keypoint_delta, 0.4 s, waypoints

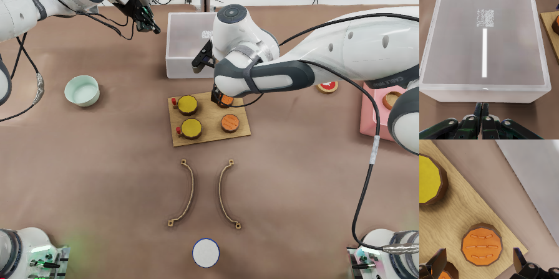R 51 805 499, 0 100 0, 50 0 87, 84. L -197 738 723, 49 87 1, 2 0 -100, 0. Camera 867, 0 93 37, 100 0 0

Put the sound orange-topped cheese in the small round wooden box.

R503534497496500496503500503 L500500500501500500501500500
